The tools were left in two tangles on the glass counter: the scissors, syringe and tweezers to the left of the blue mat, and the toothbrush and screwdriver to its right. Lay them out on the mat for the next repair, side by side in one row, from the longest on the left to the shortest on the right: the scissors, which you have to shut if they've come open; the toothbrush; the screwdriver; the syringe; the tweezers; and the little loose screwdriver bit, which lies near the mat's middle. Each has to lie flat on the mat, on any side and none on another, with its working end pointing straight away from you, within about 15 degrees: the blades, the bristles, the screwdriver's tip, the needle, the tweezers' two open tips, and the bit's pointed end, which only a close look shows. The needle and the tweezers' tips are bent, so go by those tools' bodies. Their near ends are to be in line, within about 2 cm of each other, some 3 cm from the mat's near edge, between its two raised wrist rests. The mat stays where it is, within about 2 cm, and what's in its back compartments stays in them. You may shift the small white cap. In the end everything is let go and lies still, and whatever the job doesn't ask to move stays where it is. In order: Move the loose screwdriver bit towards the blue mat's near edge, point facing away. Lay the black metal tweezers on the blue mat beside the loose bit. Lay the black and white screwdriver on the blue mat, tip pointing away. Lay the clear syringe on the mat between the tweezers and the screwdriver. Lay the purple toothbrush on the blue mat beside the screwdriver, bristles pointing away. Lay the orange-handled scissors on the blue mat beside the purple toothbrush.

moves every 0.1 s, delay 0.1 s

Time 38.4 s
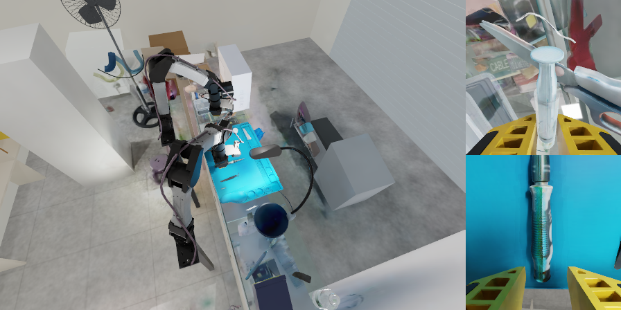C557 R485721380503600507531506405033 L479722464504598517495518402013

R501472431503489502500 L520466437499554501490
R511483426502488502500 L517480435498557504490
R516487427502485502500 L517486434499558504490
R518488429502483501500 L516490433500559504490
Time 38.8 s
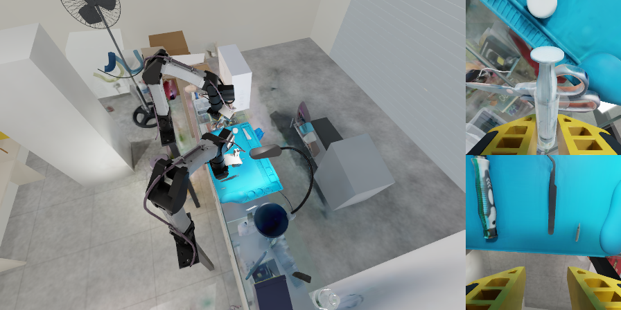C557 R486712356502600507537506407033 L483714444508599512445514418013

R522489433503482501500 L515491434503559504490
R526491435503480501500 L515490436504559503490
R534490439503479500500 L515491436505559503490
R541488442503478499500 L515491436506559503490
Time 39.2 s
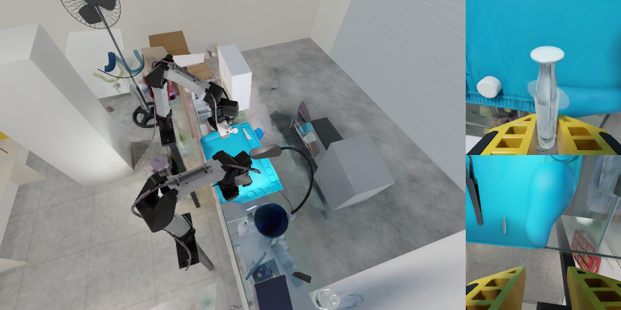C557 R497710331500600504543504410033 L485714423506599509407509466013

R542488441502477498500 L514491435507559502490
R545487439500477496500 L514491435507559500490
R543488437500477497500 L514490436507559499490
R543489436499477497500 L514490436508559499490
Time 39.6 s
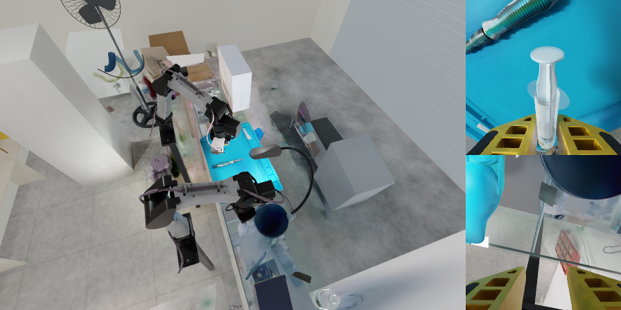C557 R510708308499600502553503415033 L488715401507599511404504526013

R543489435499477497500 L513490436508559497490
R543489435499478497500 L513491436509560496490
R541497439499478496500 L514500442508555495490
R540506444499479496500 L517509447507550494490
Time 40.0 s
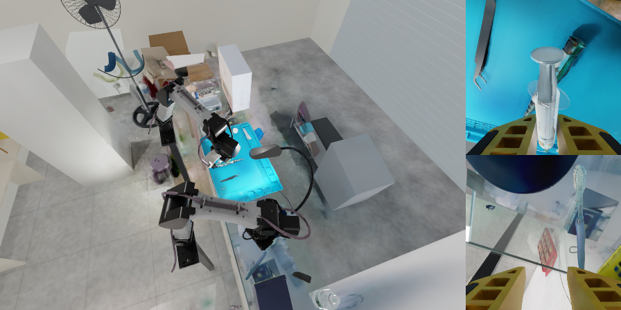C557 R524707285498600499564501423033 L491716380514598511435501576013

R521526467500483499500 L513520474506533497490
R506540485501489500500 L509525496506519499490
R495538499502494501500 L506520505504509500490
R492533502503498502500 L504519507504505500490
